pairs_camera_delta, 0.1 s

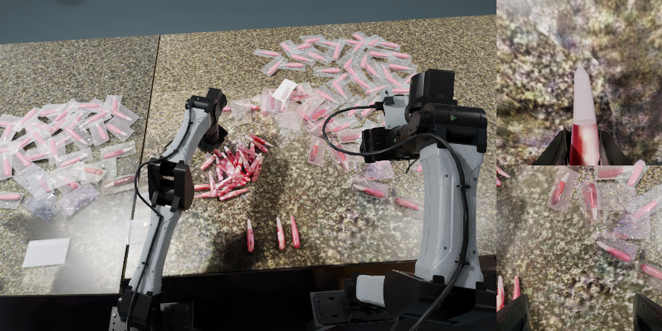R 289 -38 673, -2 8 100, 100 -8 3, 69. L -126 -58 1051, -5 41 91, 70 -64 32, 23. Camera 871, -3 -53 -85

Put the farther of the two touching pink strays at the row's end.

R: position x=+0 y=+0 z=+0 rotation rx=+0.0 ry=+0.0 rz=-0.1 grip=+1 | L: position x=+0 y=+0 z=+0 grip=-16
